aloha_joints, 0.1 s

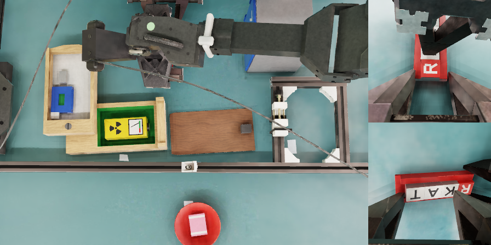R joints -8 50 -36 -12 81 -5, 121 64 27, 20 -11 -97, 98 -1 20, 50. L joints 40 52 -19 -38 96 141, 174 65 13, -79 0 -61, 1 100 -1, 32. Camera -162 14 804, 18 1 -98, 1 -100 -1
[0.694, 0.916, -0.337, -0.663, 1.677, 2.453, 0.48, -0.145, 0.867, -0.629, -0.202, 1.409, -0.082, 0.73]

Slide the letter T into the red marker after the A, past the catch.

[0.694, 0.918, -0.339, -0.663, 1.680, 2.453, 0.70, -0.128, 0.830, -0.616, -0.198, 1.402, -0.073, 0.73]
